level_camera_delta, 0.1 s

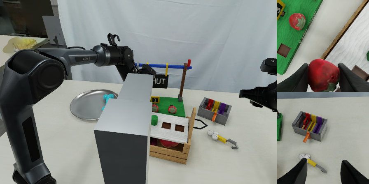R 360 300 401, 19 67 72, 97 1 -26, 41. L 12 411 545, 30 94 16, 38 3 -93, 37. Camera 566, 0 56 83, 100 0 0

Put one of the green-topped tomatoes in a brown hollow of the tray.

R500500500500500500501 L501493447497529500489
